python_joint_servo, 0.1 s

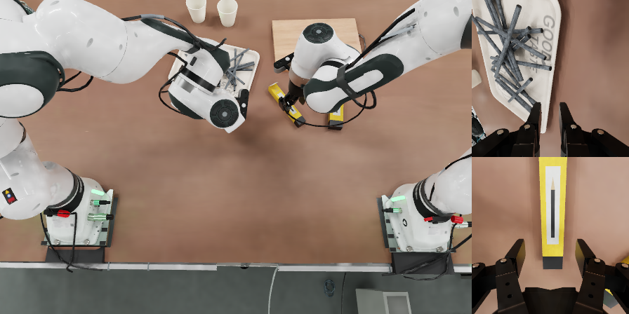R joints 27 14 20 -139 -10 153 22, 327 -157 64, 0 0 -100, 55 -83 0, 60. L joints -57 17 -5 -133 69 137 -27, 347 119 95, 61 17 -77, -79 11 -60, 22. Camera -222 21 1028, 35 2 -94, 2 -100 -1
right.servo_j([0.468, 0.251, 0.354, -2.421, -0.180, 2.662, 0.388])
right.gripper.move(0.060)
left.servo_j([-1.001, 0.302, -0.092, -2.323, 1.198, 2.386, -0.466])
left.gripper.move(0.022)

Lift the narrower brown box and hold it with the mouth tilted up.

right.servo_j([0.469, 0.253, 0.352, -2.421, -0.182, 2.665, 0.389])
